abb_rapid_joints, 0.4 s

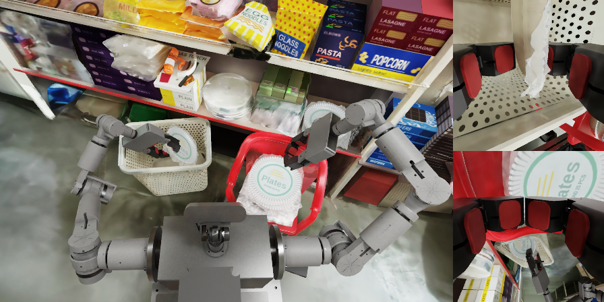R joints 50 51 140 76 144 -78 -46, 419 -308 588, 15 40 -91, -94 34 -1, 1. L joints -146 -71 124 -76 -62 89 -45, 608 233 356, 21 -50 -84, 8 -85 53, 3. Camera -191 -7 1616, 53 -3 -84, -2 -100 2
T_ROB_R: MoveAbsJ [50.3,51.2,139.7,75.6,143.9,-77.9,-46.1], vmax, fine, tool0;
T_ROB_R: g_MoveTo 1.3;
T_ROB_L: MoveAbsJ [-145.7,-71.5,124.3,-76.2,-62.1,88.7,-44.7], vmax, fine, tool0;
T_ROB_L: g_MoveTo 3.0;

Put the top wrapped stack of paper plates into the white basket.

T_ROB_R: MoveAbsJ [50.3,51.4,139.8,75.7,143.9,-77.9,-46.3], vmax, fine, tool0;
T_ROB_R: g_MoveTo 0.0;
T_ROB_L: MoveAbsJ [-141.5,-80.5,133.0,-65.8,-51.8,79.8,-44.0], vmax, fine, tool0;
T_ROB_L: g_MoveTo 0.5;
